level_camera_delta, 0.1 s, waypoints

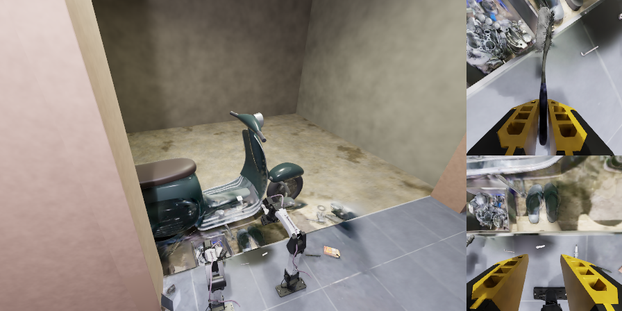R 248 1187 1128, -11 93 34, 95 0 31, 46. L -95 1381 930, 34 90 29, 92 -25 -30, 10. Camera 1635, 0 49 87, 100 0 0

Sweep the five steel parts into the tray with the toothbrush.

R500499500500499500501 L605498483489462485490
